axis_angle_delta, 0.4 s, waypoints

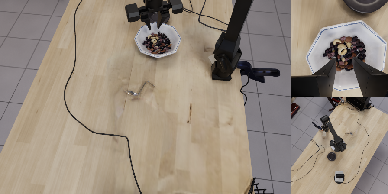R 256 -131 85, -4 3 -100, -96 -29 3, 27. Camera 247 418 597, 3 -45 -89, -100 -7 0

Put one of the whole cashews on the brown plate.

position: 0.1 -0.3 -5.3; rotation: 0.73 -0.63 -0.26 0.6; gripper: 2.8
